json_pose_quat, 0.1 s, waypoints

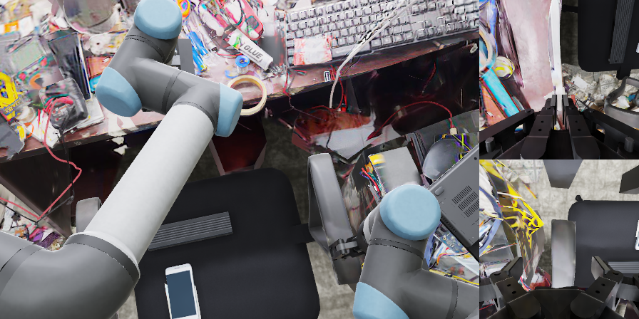R 305 -274 137, 0 0 -100, -7 100 0, 85. L 676 105 109, -1 24 -97, -100 1 1, 6. Camera 155 -22 1157, 33 -5 -94, -14 -99 0
{"right": {"position": [0.305, -0.274, 0.137], "rotation": [0.000, 0.037, -0.999, -0.001], "gripper": 0.085}, "left": {"position": [0.676, 0.105, 0.109], "rotation": [0.084, -0.699, 0.705, 0.089], "gripper": 0.006}}

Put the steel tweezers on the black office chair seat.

{"right": {"position": [0.305, -0.275, 0.137], "rotation": [0.001, 0.031, -1.000, 0.001]}, "left": {"position": [0.628, 0.092, 0.146], "rotation": [0.087, -0.699, 0.704, 0.086], "gripper": 0.000}}
